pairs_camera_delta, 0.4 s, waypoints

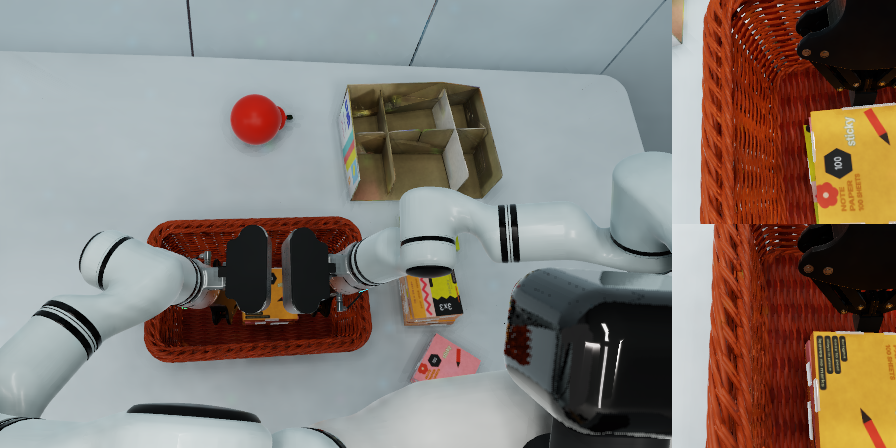R -49 102 921, -44 28 85, -4 -96 29, 0. L -146 103 903, 15 20 97, 3 98 -20, 0. Camera 928, 15 -40 -91

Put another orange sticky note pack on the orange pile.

R: position x=-6 y=-10 z=-25 rotation rx=-0.1 ry=-1.9 rz=+0.5 | L: position x=+13 y=-10 z=-20 rotation rx=+0.6 ry=+2.0 rz=+0.0
